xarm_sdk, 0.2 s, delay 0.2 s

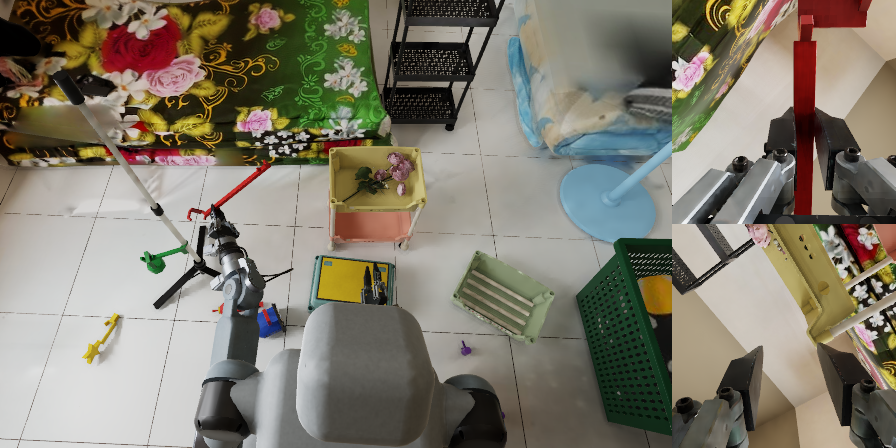R 406 -65 376, 99 11 3, -3 50 -87, 37. L 538 408 448, 89 44 -9, -22 61 76, 12. Camera -48 40 1535, 45 1 -89, 6 -100 2
right.set_servo_cartesian([406.0, -65.1, 376.2, -88.0, 29.9, -82.9])
right.set_gripper_position(310)
left.set_servo_cartesian([537.8, 407.7, 448.3, 96.9, 39.6, 120.9])
left.set_gripper_position(100)

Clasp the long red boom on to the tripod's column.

right.set_servo_cartesian([406.0, -65.1, 376.2, -88.0, 30.0, -82.9])
right.set_gripper_position(311)
left.set_servo_cartesian([564.0, 461.7, 451.7, 97.6, 41.6, 122.8])
left.set_gripper_position(0)
